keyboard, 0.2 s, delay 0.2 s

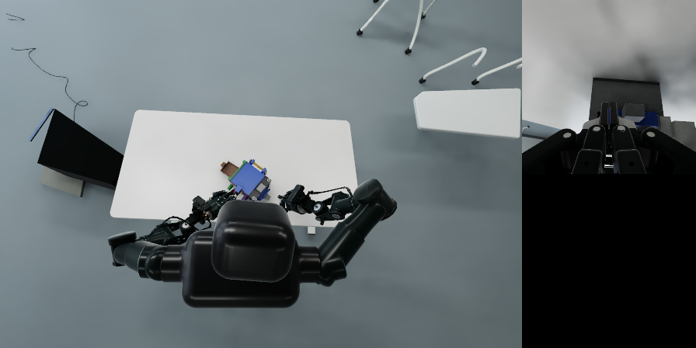R 105 1193 278, -52 76 39, -56 4 -83, 4. L -104 1161 296, 68 32 66, 74 -34 -58, 19. Camera 1283, 1 95 31, 100 -1 0

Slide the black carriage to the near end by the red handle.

R> a12 f5 w2 i1 e1 j1 L> a5 f1 w3 x1
